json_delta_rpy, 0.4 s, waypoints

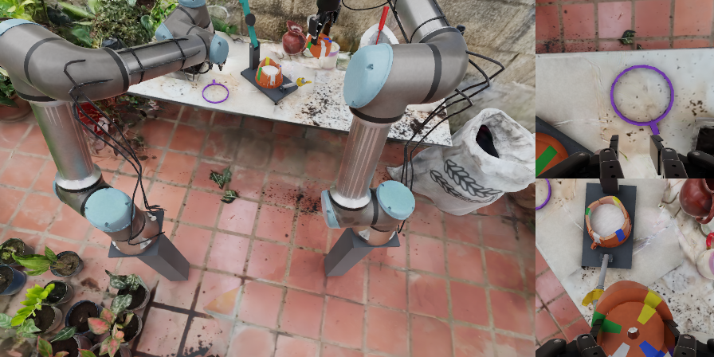R 590 -248 283, -1 4 -100, 69 -72 -4, 64. L 612 141 151, 19 -10 -98, 24 97 -5, 36. Camera -355 -7 947, 49 -4 -87, -4 -100 2

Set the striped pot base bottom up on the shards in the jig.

{"right": {"position": {"x": 0.0, "y": -0.5, "z": -0.2}, "rotation": {"roll": -0.2, "pitch": -0.1, "yaw": -0.2}, "grip": 0.27}, "left": {"position": {"x": 54.3, "y": 24.1, "z": -38.9}, "rotation": {"roll": 8.8, "pitch": 9.8, "yaw": 23.8}}}
